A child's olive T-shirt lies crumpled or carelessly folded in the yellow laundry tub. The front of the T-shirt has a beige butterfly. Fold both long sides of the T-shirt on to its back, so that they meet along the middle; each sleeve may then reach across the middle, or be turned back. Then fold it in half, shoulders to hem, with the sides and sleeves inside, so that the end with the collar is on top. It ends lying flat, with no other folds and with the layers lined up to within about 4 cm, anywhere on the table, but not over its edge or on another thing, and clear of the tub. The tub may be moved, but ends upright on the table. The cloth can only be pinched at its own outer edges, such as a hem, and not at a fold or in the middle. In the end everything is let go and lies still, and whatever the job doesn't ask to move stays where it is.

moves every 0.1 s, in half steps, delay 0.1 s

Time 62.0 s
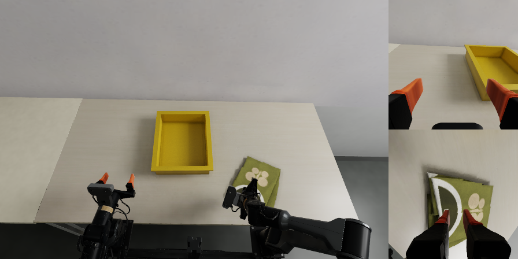C555 R556731323509581558530443576023 L428709334509523597599493492100

R506506500
R497488478
R487472458
R502432480487512505520
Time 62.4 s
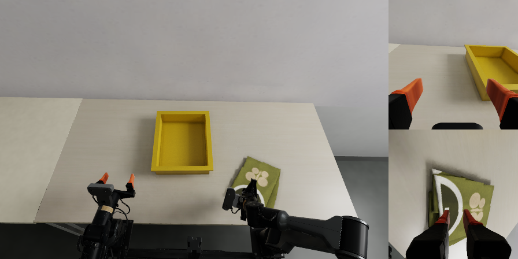C555 R556731321511581558525442577023 L428709334509523597599493492100

R517398511474526511520
R526374533470526517530
R530368538471524521522
R524398528484514520516
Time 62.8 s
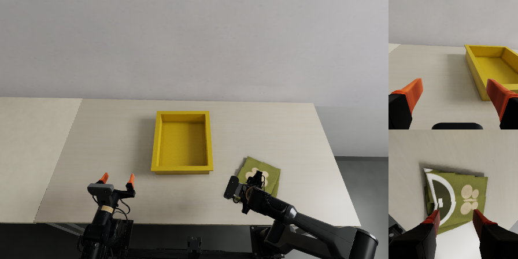C555 R558715324513588546539453579058 L428709334509523597599493492100

R514428516493506517507
R508466504498502511500
R502480499501500508500
R499488498
